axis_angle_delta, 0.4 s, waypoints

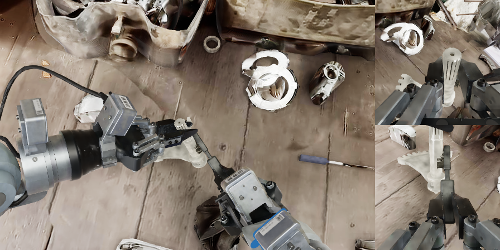R 352 -83 155, 58 48 -66, 73 -66 17, 11. L 397 -22 193, 51 -79 -34, -68 -61 40, 16. Camera 200 -52 747, 34 6 -94, 21 -98 2

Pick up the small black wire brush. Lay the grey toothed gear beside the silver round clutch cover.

right position: -0.1 0.9 0.0; rotation: 0.71 0.33 0.62 0.9; gripper: 0.0
left position: -0.1 0.0 0.0; rotation: -0.78 -0.07 -0.63 0.1; gripper: 0.0
